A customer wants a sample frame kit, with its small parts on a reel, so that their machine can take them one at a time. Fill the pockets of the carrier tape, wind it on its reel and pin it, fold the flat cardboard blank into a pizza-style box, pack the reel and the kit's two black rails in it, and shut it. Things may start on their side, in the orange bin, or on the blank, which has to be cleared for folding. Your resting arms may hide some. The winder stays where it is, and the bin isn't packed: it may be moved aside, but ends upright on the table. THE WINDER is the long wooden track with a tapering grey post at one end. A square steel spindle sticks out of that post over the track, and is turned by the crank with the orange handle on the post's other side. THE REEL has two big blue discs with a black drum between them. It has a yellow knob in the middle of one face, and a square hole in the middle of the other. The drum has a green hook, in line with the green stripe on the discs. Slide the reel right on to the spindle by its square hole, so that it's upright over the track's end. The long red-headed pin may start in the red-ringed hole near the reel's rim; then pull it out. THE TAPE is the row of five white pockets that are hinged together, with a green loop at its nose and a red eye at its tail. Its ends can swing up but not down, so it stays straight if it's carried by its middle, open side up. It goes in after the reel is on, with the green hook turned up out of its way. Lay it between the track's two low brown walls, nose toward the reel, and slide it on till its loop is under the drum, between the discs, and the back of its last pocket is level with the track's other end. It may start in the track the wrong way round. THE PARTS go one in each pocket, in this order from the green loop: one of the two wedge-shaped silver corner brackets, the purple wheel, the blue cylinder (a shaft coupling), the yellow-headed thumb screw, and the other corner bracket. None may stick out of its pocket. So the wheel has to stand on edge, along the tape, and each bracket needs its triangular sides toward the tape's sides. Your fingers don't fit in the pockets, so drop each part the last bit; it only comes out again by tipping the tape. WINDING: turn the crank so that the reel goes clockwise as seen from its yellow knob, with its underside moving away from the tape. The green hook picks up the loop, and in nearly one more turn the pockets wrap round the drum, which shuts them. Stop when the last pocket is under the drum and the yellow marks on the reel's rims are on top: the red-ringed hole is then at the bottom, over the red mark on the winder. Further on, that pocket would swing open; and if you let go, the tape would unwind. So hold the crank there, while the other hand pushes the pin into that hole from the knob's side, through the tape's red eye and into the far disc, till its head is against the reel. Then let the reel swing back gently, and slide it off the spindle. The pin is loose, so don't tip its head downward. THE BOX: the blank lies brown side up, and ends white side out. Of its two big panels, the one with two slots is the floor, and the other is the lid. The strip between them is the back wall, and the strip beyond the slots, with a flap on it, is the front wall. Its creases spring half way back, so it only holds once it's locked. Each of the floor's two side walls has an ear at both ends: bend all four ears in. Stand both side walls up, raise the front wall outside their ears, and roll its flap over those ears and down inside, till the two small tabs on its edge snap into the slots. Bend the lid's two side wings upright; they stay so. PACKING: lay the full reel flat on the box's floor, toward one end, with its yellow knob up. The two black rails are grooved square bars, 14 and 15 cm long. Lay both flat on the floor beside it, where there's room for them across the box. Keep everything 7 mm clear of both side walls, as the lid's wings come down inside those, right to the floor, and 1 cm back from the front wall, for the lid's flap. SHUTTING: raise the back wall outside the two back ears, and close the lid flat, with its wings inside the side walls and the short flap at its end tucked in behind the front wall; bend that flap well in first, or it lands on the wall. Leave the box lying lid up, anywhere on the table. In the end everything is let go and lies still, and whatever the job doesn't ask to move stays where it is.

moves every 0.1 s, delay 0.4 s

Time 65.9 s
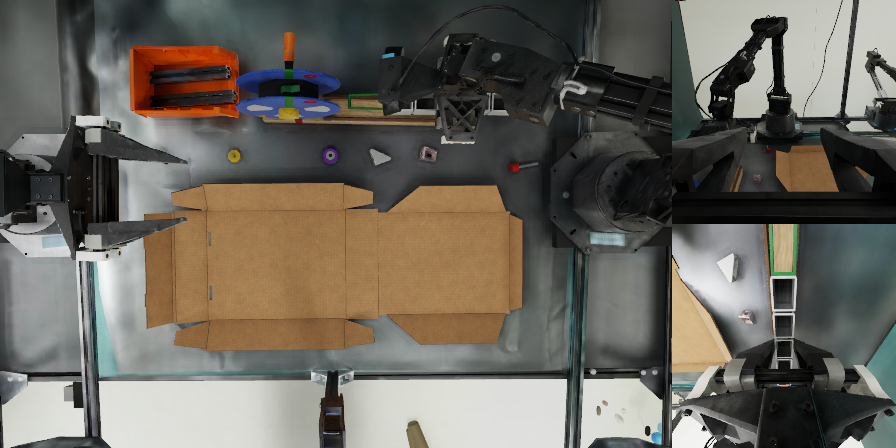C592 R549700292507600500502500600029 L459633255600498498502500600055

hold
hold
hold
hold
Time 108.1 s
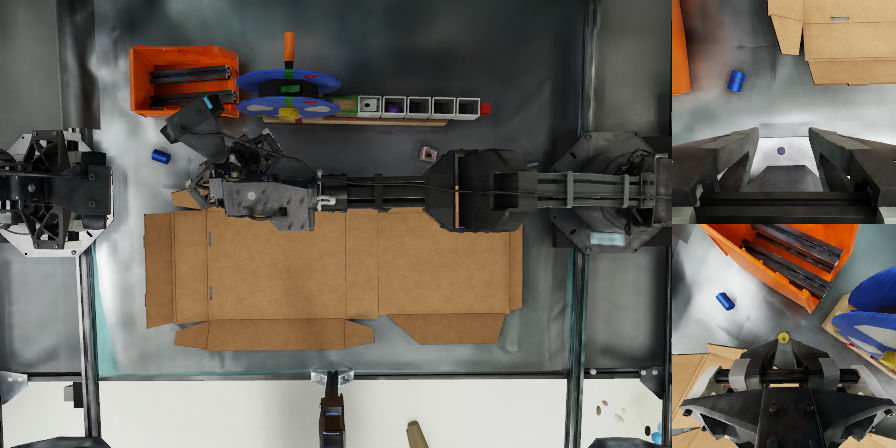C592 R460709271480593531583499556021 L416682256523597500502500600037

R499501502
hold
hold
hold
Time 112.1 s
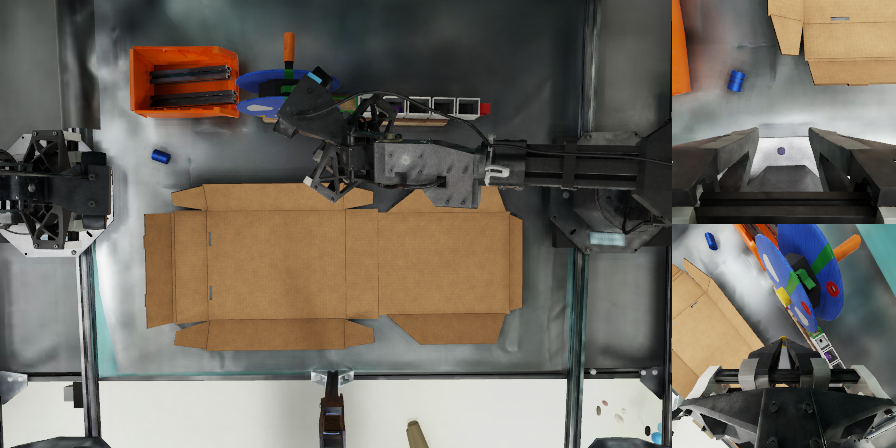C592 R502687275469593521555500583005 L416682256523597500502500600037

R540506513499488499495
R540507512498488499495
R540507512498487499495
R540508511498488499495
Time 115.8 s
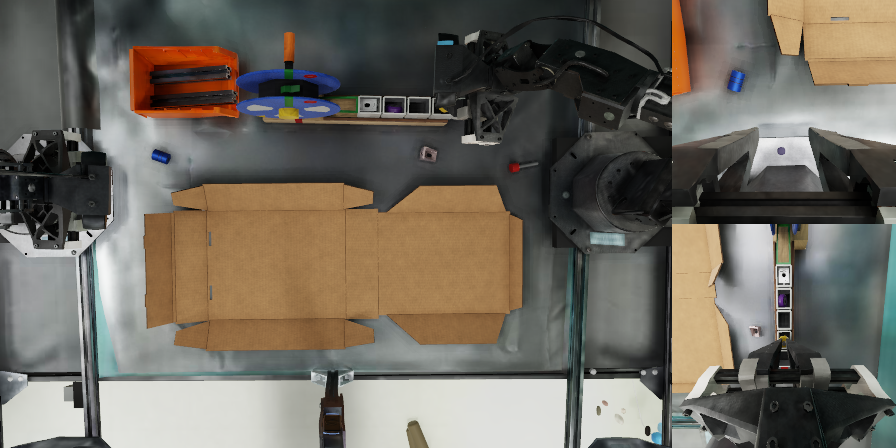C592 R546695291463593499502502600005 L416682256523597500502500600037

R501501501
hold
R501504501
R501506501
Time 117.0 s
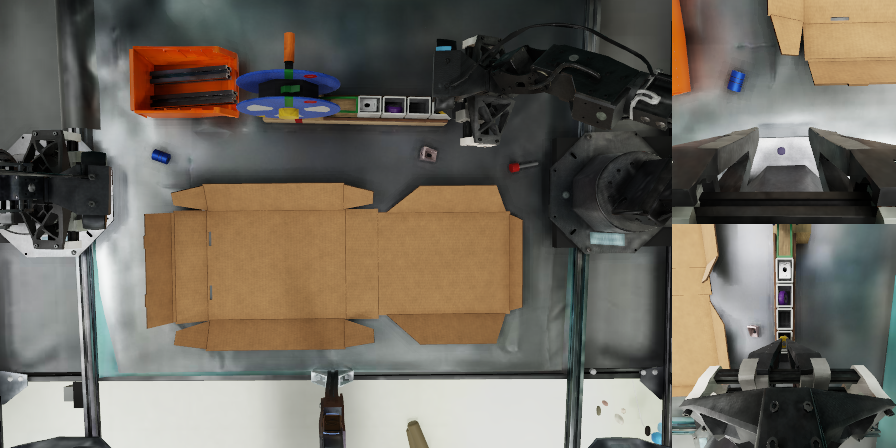C592 R547698291463593499501501600005 L416682256523597500502500600037

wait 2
R500500501501500500523
R500500500501500500523
R500500500500500501517
hold
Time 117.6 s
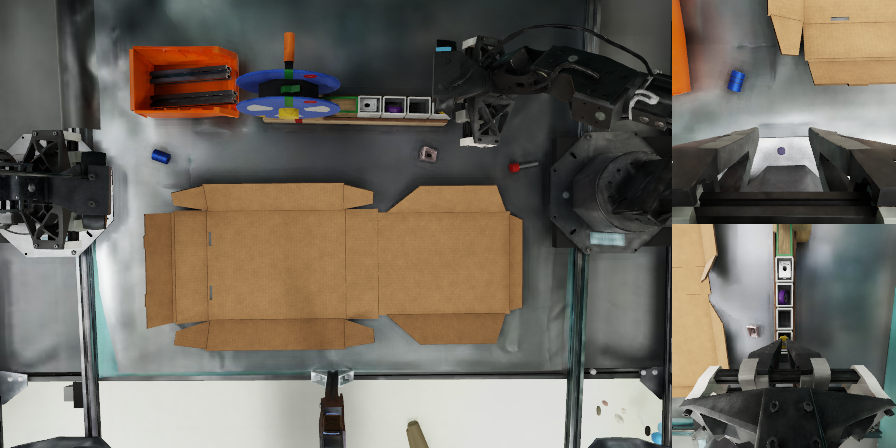C592 R547699290463593499501501600005 L416682256523597500502500600037

hold
hold
hold
hold
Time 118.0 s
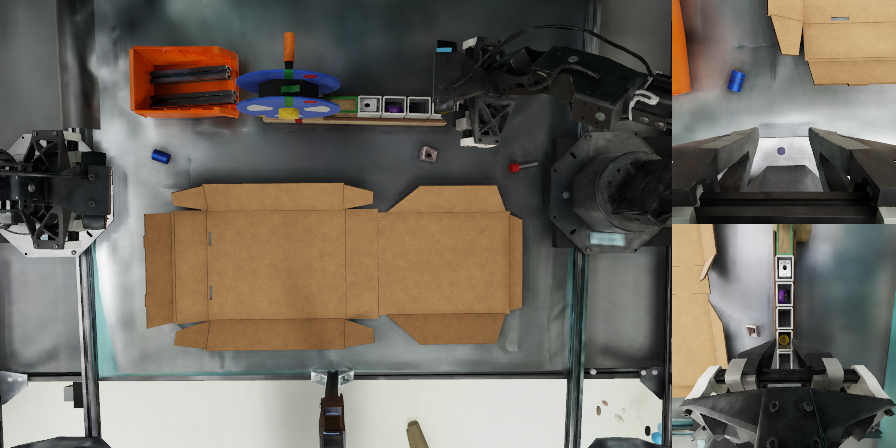C592 R547699290463593499501501600027 L416682256523597500502500600037

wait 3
R499486499501500499509 L505511508503502501500
R499472497501500499509 L510523516505504502500
R497469497501500500505 L509526518505503504500
R493487485500502498500 L507527518505501504500
R491505474500504496500 L507528518505502504500
R490513469501503495500 L507528517505503503500
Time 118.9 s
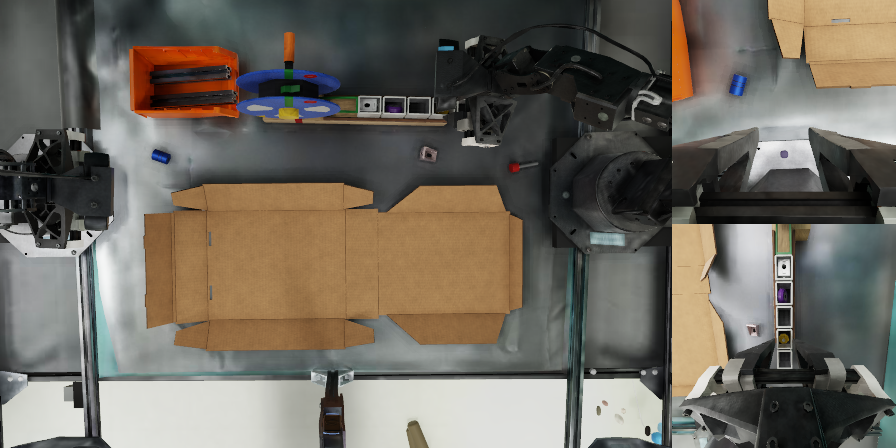C592 R548697290464593500503501600033 L418683257523597501505498600037

R494512477501501496500 L504520512503501502500
R497513482500501496500 L502517510502501502500
R497513485500503496500 L501516509502501502500
R497513484500502496500 L500516509502500503500
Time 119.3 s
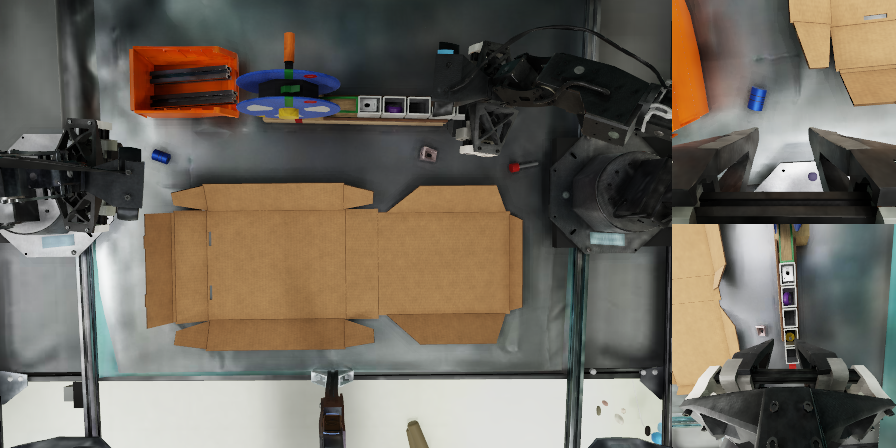C592 R546694284467594502509501600035 L423693264520598508510490599037

R497511484 L500514508502500502500
R498509488500501498500 L499512506502500502500
R498509490 L498510505
R499508491500501498500 L497509504501500502500
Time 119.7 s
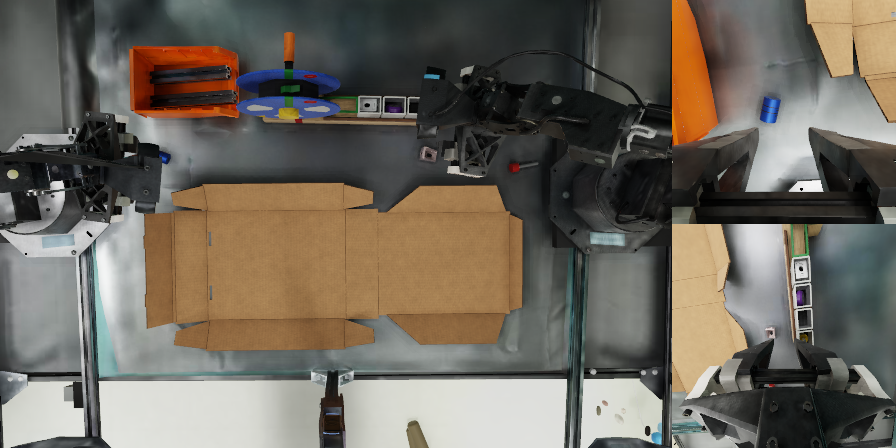C592 R545698279471596503513501599035 L425697268519598510512487598037

R499508491 L497509505
R499507490500500497500 L498509505501500501500
R499507491 L497508504
R499505494 L496507502
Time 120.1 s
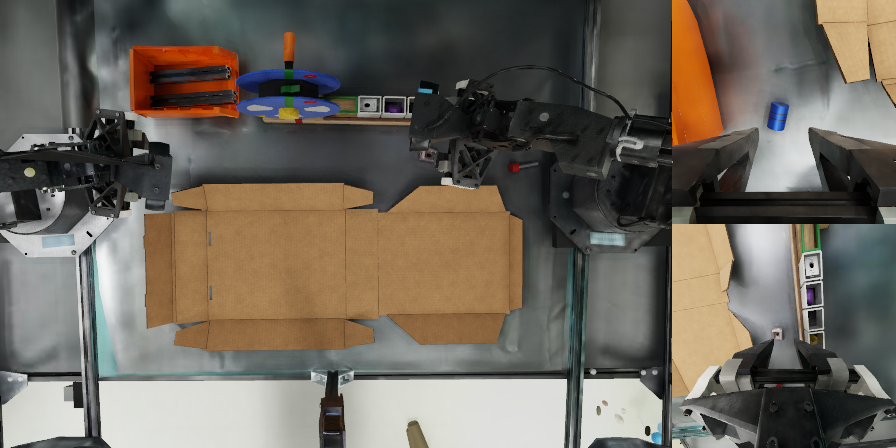C592 R544700276472596503515501599035 L426700269518598512513485598037

R499503497 L495505501
R499502498 L495504500
R498501498 L495503500
R498501498 L495503500
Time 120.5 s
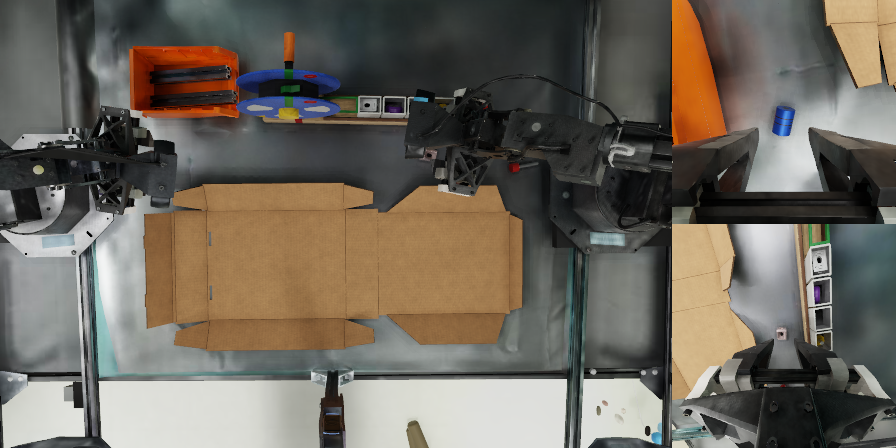C592 R544702273474597503516501599035 L427701271518597513514484598037

R498501498 L495503500
R498500499 L496503500
R498499499 L497502500
hold
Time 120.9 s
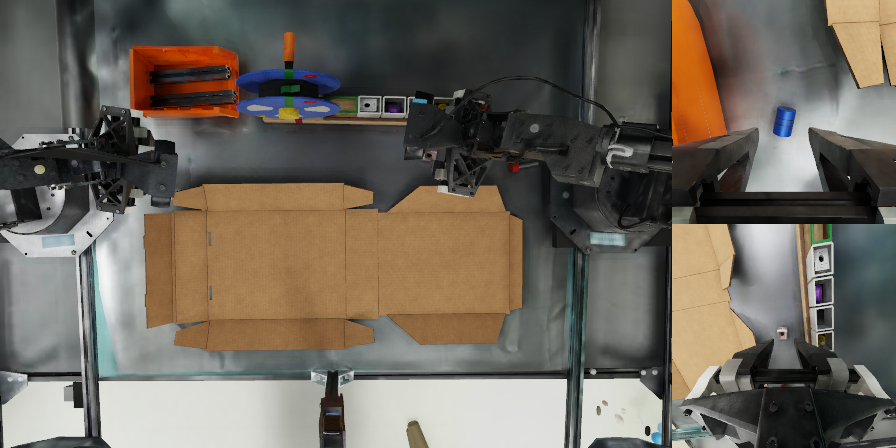C592 R544702273475597503516501599035 L427702271518597513514484598037

R498498500
hold
hold
hold
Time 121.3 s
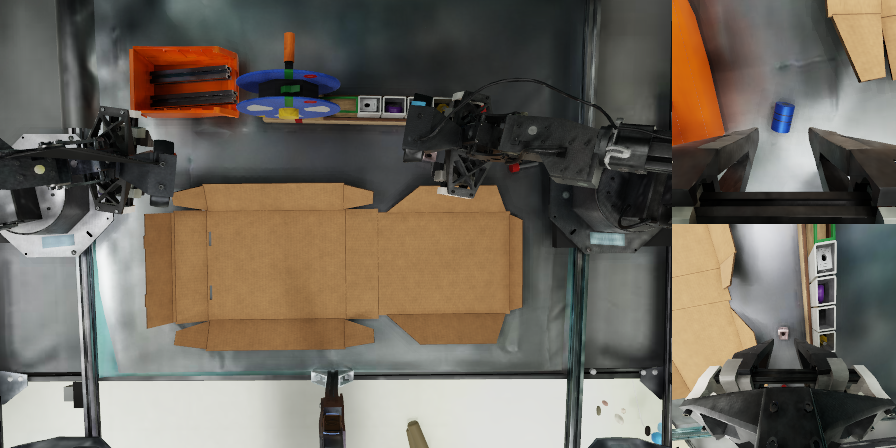C592 R544702273475597503515501599035 L426703271517598513514484598037

hold
R499505500500501500500 L502507501
R497511500 L503514502
R496515500 L503517502
R496516500 L501516502
R498515500 L501514502
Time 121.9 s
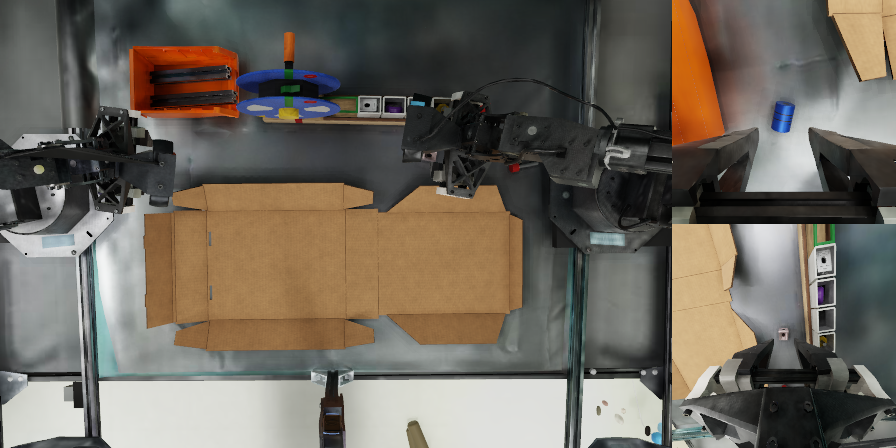C592 R543702273475597503516501599035 L426703271517598513514484598037

R500510500 L500509501
R501509500 L501507501
R502509499 L500506501
R501510499 L500507501
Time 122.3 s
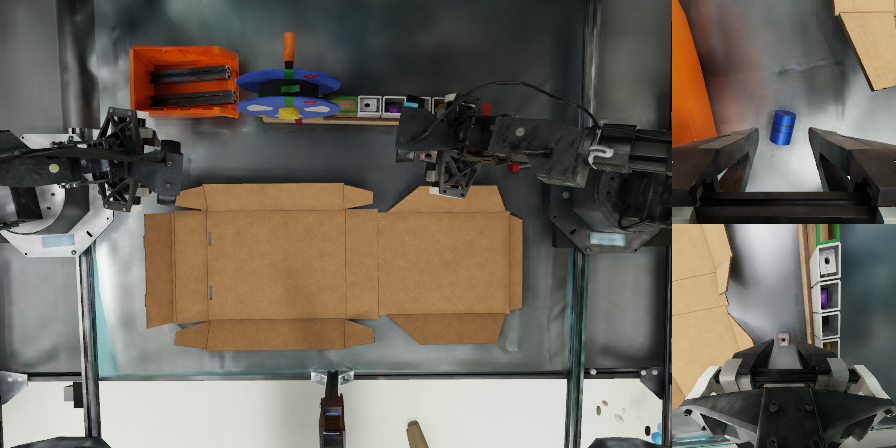C592 R541707273474597504516501599035 L427708272518598513514484598037

R502510499 L500507501
R502511499 L500508501
R503508500 L500505501
R504505499 L499503500
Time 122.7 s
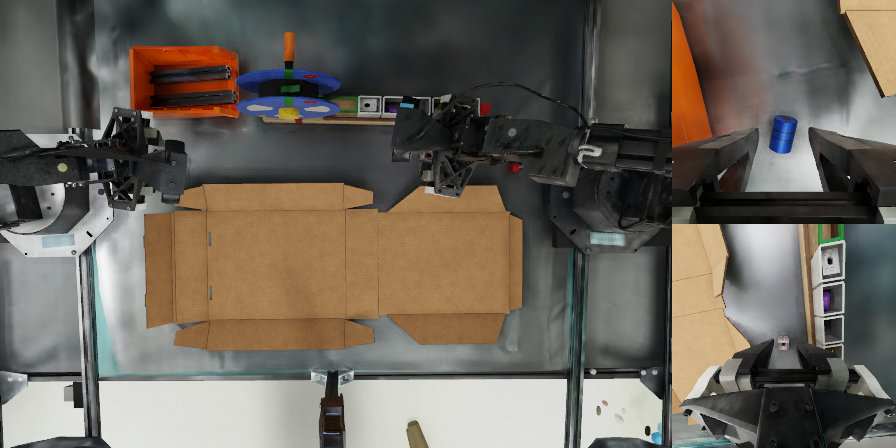C592 R540709273474597504516501599035 L428710272518598513514484598037

R504504499 L498502500
R505503499
R505503499
R505503499 L498501499
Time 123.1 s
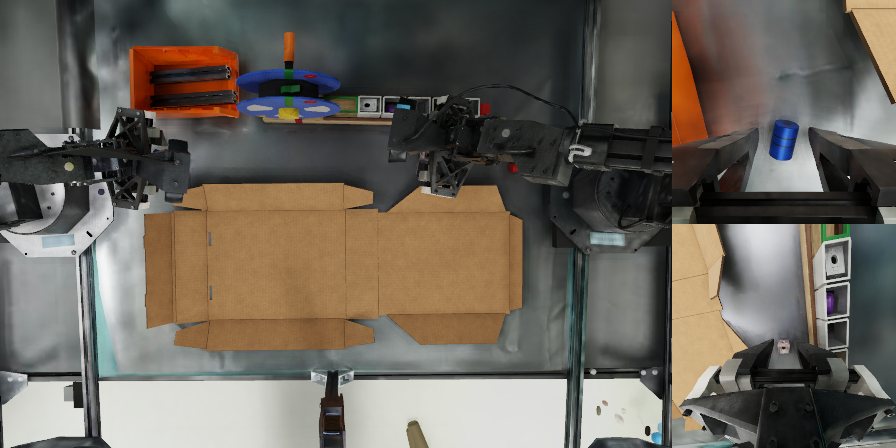C592 R540711273474596504517501599035 L428712272518598513514484598037

R503502499
hold
hold
hold
R501500500500500500464 L501500500501500500464
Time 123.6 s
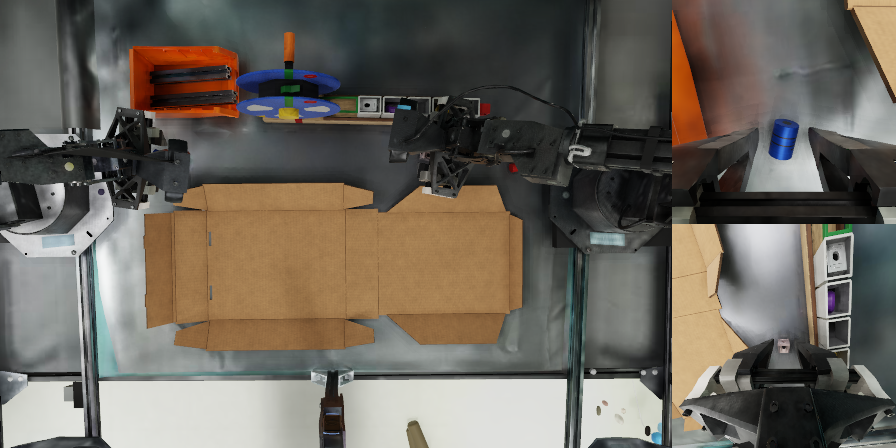C592 R540712273474597504517501599035 L428712272517598513514484598037

R501500500500500500464 L501500500501500500464
R500500500500500500478 L500500500500501501478
R500499501501501500481 L501500499500501500482
R500499501501501500481 L500500500500500500482
R499499500500500500481 L500500500500500500482
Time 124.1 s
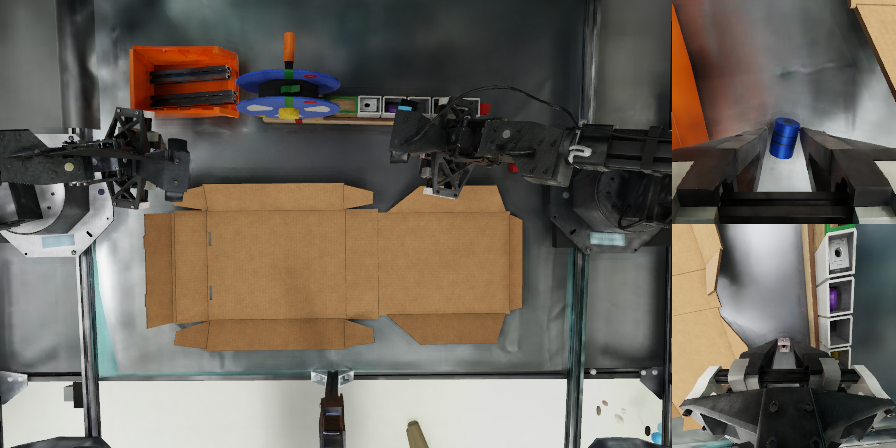C592 R541712273475597503516501599019 L428712272517598514513484598019

hold
hold
hold
hold
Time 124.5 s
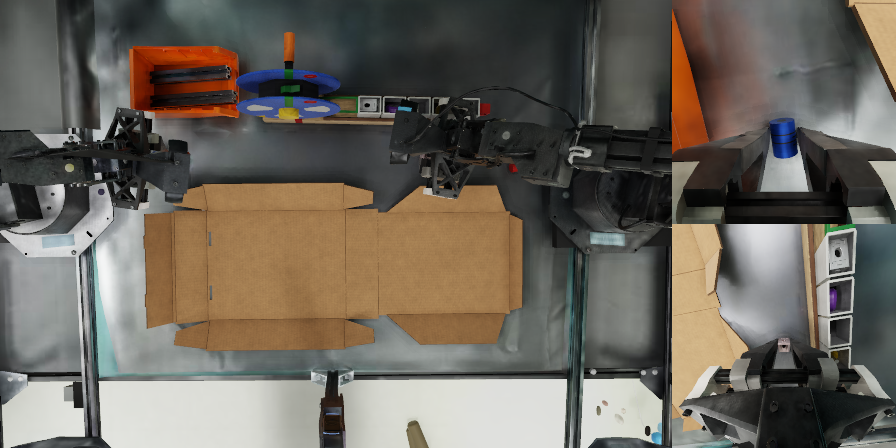C592 R541712273475597504516500599019 L428713272517598514514484598019

R500489501 L500486498
R500479501 L500473495
R498469502 L509462493499500499490
R497464503501499502490 L518459492499500498490
R501463508501496502490 L530466491497498497490
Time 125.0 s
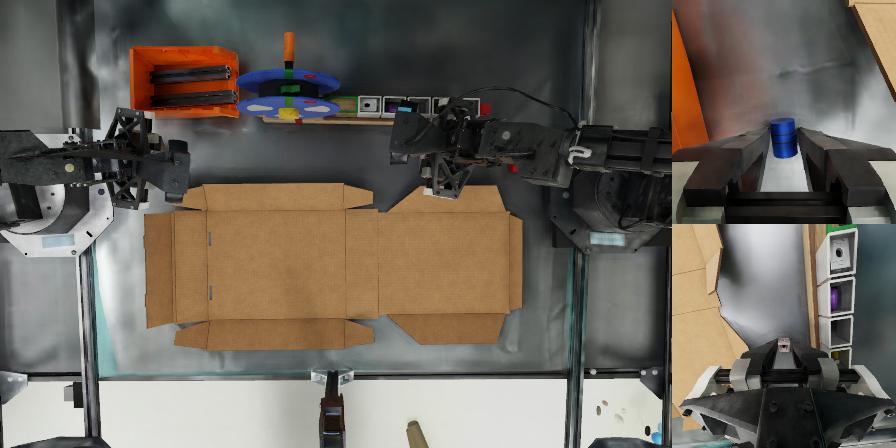C592 R541712273476597504516500599019 L427712272517598514514484598019

R505462514500494502490 L538473491496497496490
R506461518500494502490 L542478491495496495490
R510466522500496501490 L543480491495497495490
R514470525500496501490 L544480491495497495490
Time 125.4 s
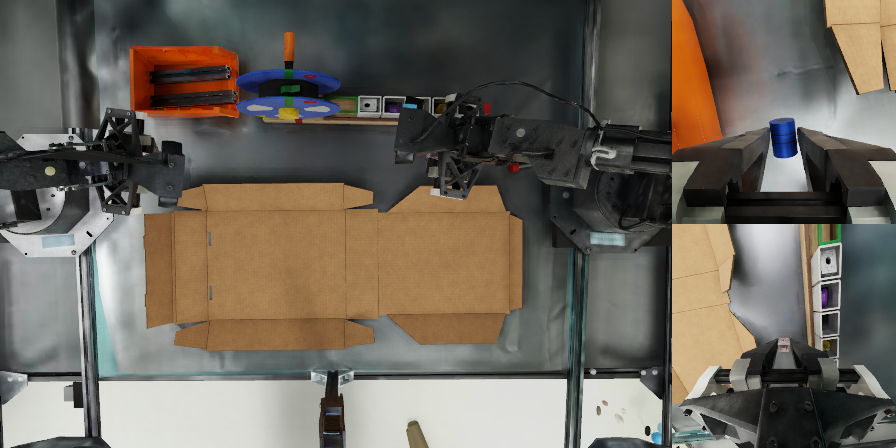C592 R543701273476597503513500599019 L430700269516598512513486598019

R516473528500496502490 L544480491495496495490
R509481520 L531485494497497496490
R507494517 L530485494497498496490
R506503514 L531484494497498495490
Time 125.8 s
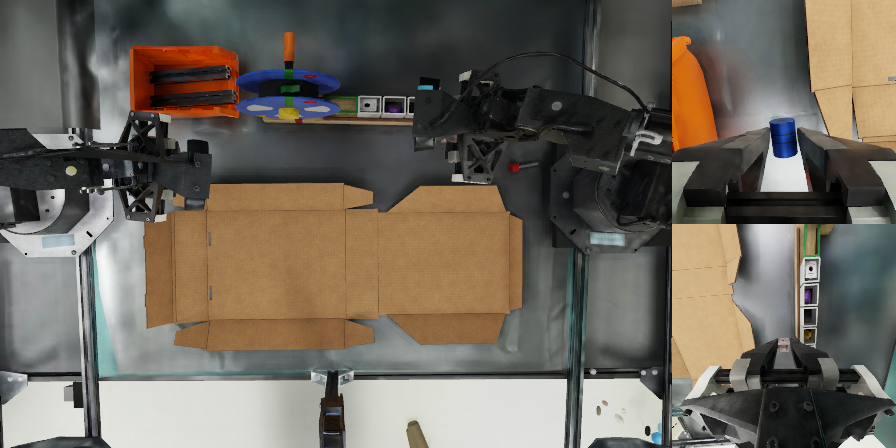C592 R547692278476597501505500600019 L441695266518598507509491599019

R508505515500500501490 L532483494497497495490
R509507514 L529484495497498496490
R507507511 L525486496498498496490
R504505507 L517488498499499496490
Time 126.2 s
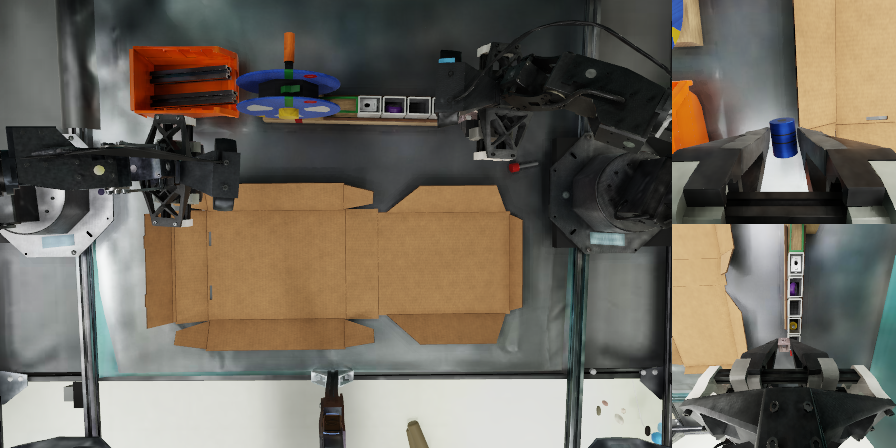C592 R551687286475597501501500600019 L453691263520598503505496600019

R502508503 L511490499499500497490
R501511501 L508491500500500497490
R500512501 L507492500
R500512501 L507492500500500497490
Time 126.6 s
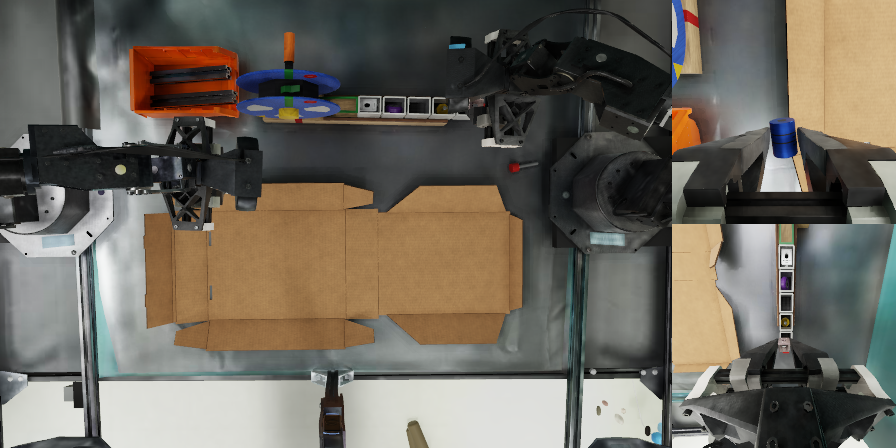C592 R554688290474597501502499600019 L459689262522598500503499600019

R500511501 L507492500500500497490
R501511501 L505494501
R501510501 L503495501
R501507502 L502497500
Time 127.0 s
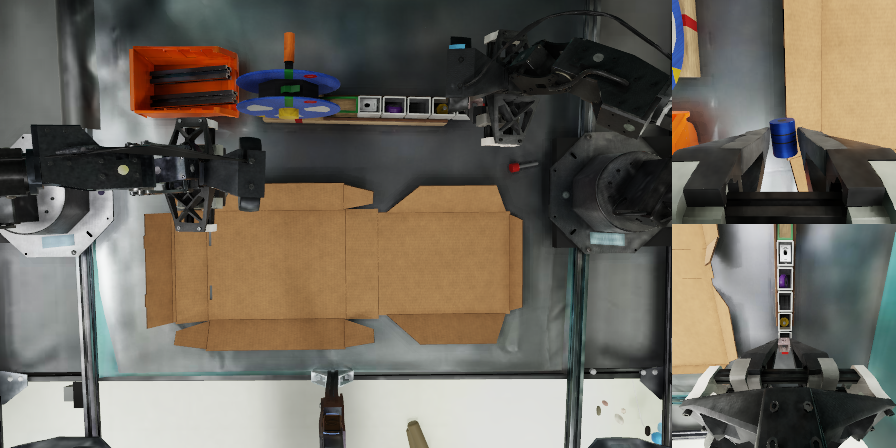C592 R554691290474597501501499600019 L459689261522598500502500600019

R500505501 L502497500
R500503501
R500503501
R500503501
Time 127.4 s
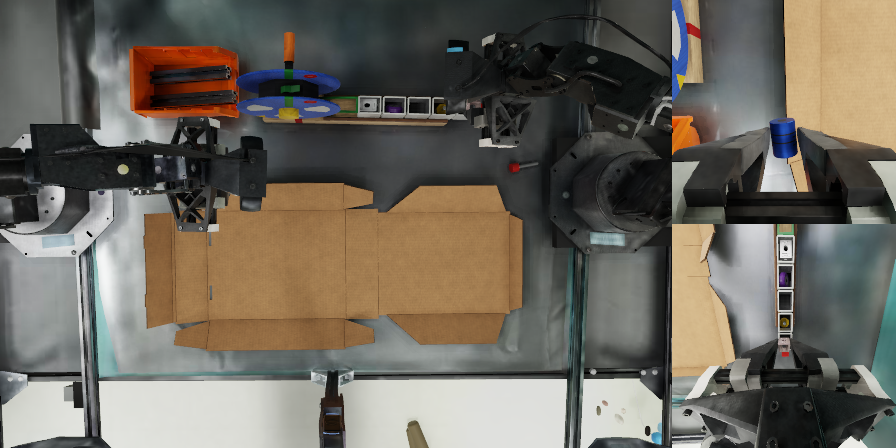C592 R554694290474597501501499600019 L461687261524597500502500600019

R500503501
R500502501
hold
hold
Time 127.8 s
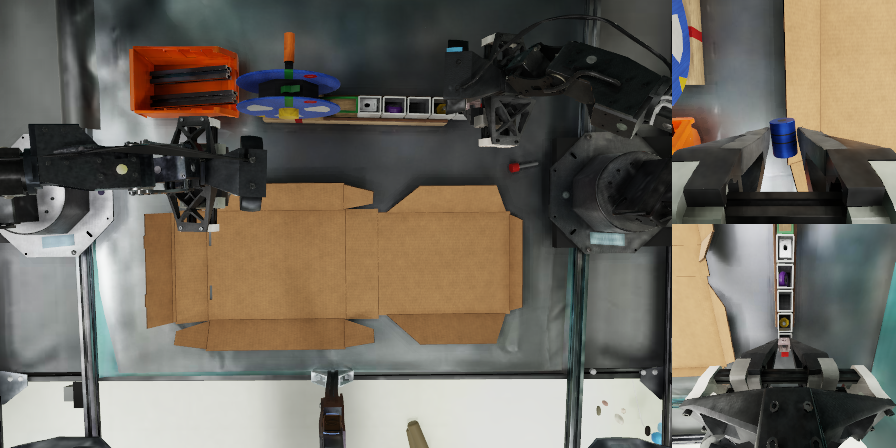C592 R554694290474597501502500600019 L461687261524597500502500600019

hold
hold
R500503500499499500490
R500505500
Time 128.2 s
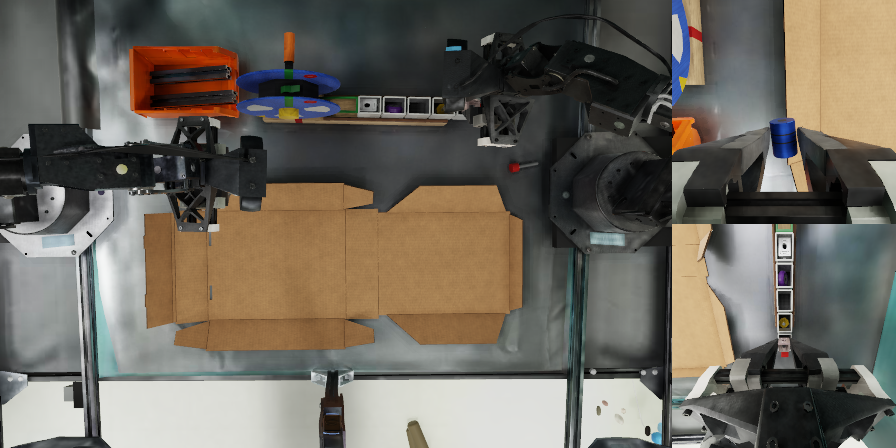C592 R554694290475597500502500600019 L461687261524597500502500600019

R501507501
R501506500
R501503500
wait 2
R500503499
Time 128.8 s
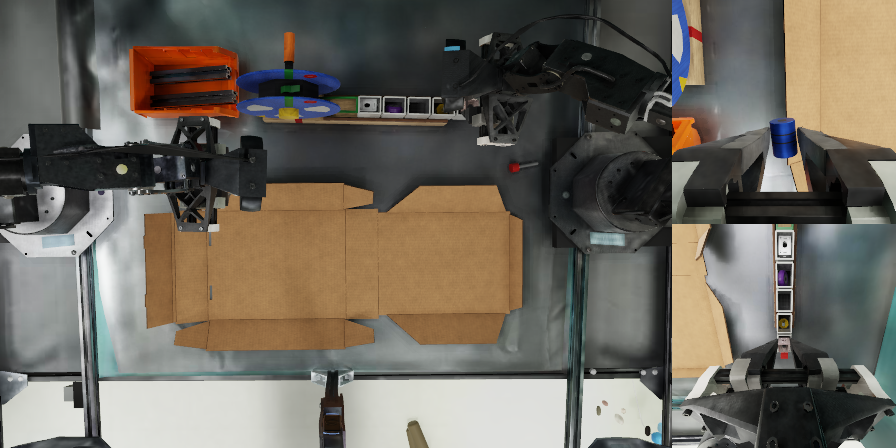C592 R554696291474597500501501600019 L461687261524597500502500600019

R500506499
R501508499
R501508499
R500505499
R500503499
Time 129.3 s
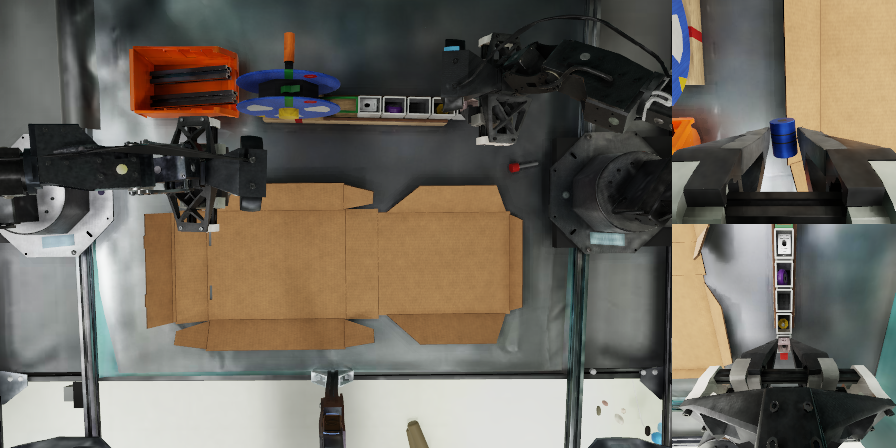C592 R554697291474597499501501600019 L461687261524597500502500600019

R501502499
hold
hold
hold
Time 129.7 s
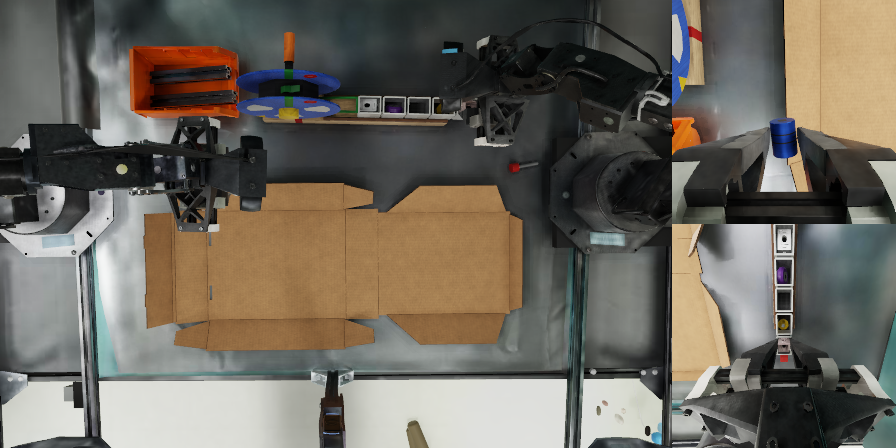C592 R554699291474597499501501600019 L461687261524597500502500600019

hold
hold
hold
R500500499500500500514
R499499500500500500512
R500499500501500500509
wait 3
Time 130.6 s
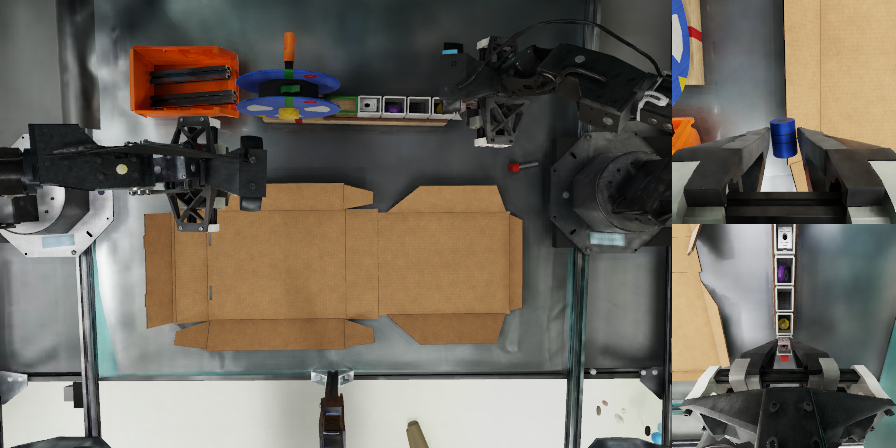C592 R554699290475597499501501600030 L461687261524597500502500600019

hold
hold
hold
hold
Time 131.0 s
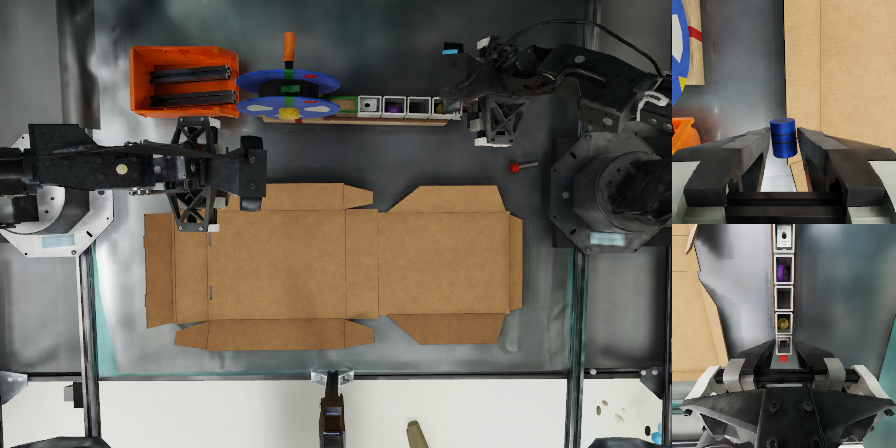C592 R555699291475597500501501600030 L461687261524597500502500600019

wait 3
R510493501499500500470
R521485502499500500470
R533488503500500500483
R540496503
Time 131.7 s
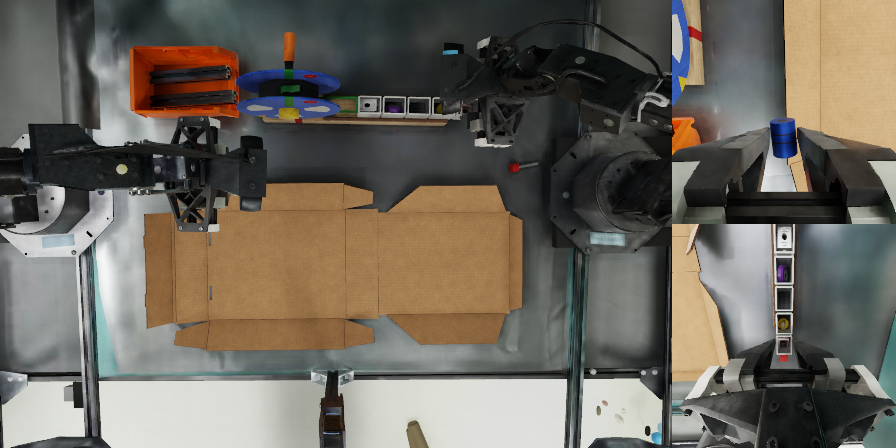C592 R554699290475597500501500600030 L461687261524597500502500600019

R529501502
R523512501
R521521500
R513528501
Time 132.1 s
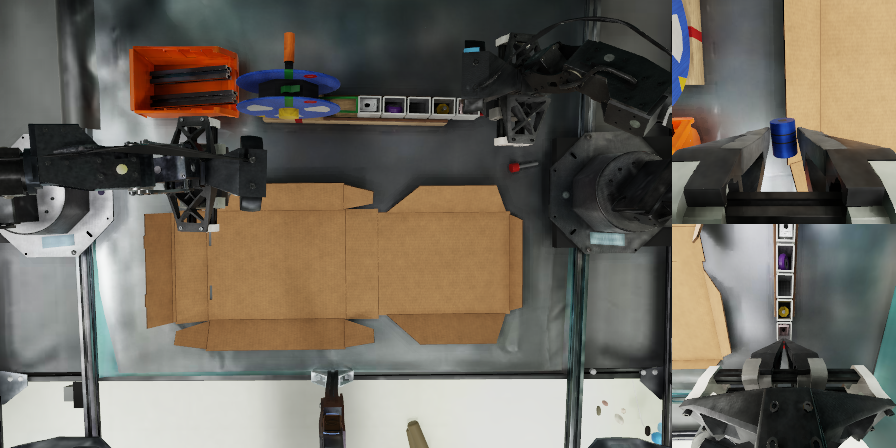C592 R564695290474597500500500600000 L461687261524597500502500600019

R504532502
R493523501
R487512500
R482505499
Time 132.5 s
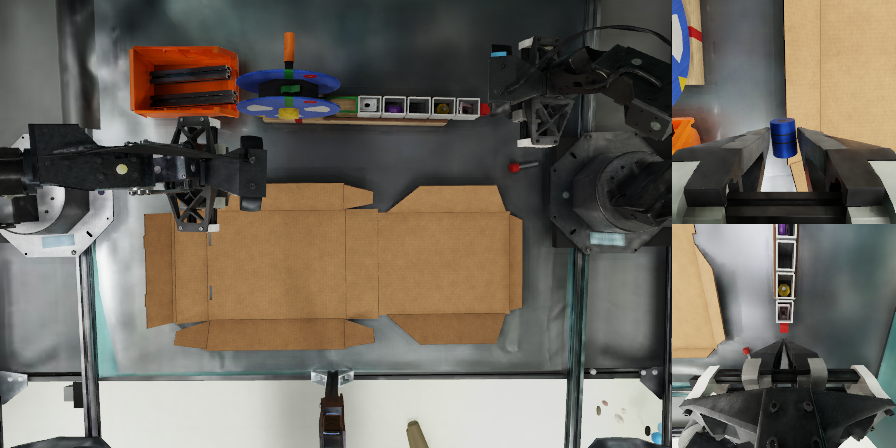C592 R571701291474597500500500600000 L461687261524597500502500600019

R479501501
R479500503
R481500503
R484500502
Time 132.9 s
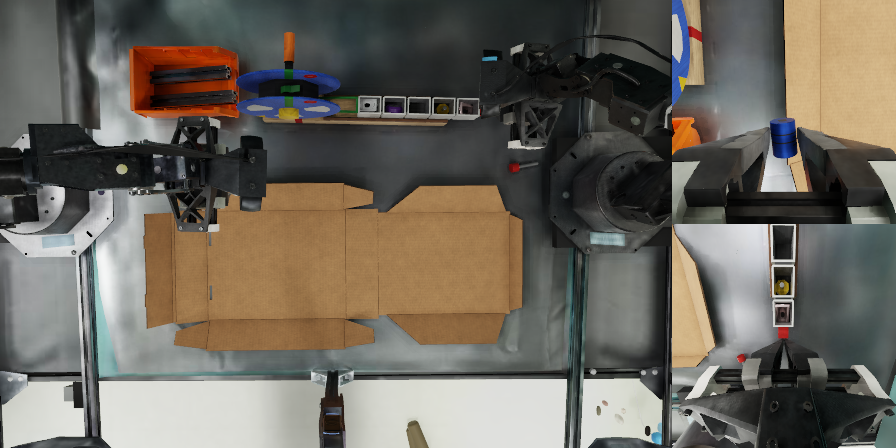C592 R568706290474597500501500600000 L461687261524597500502500600019

R489500502
R490500502
R490500503
R489500502
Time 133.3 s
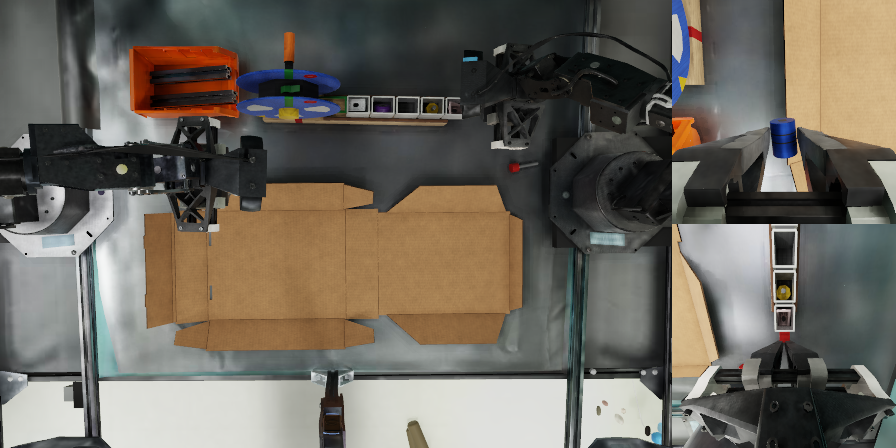C592 R562706290475597500501501600000 L461687261524597500502500600019

R489500503
R489500503
R492499503
R494499502
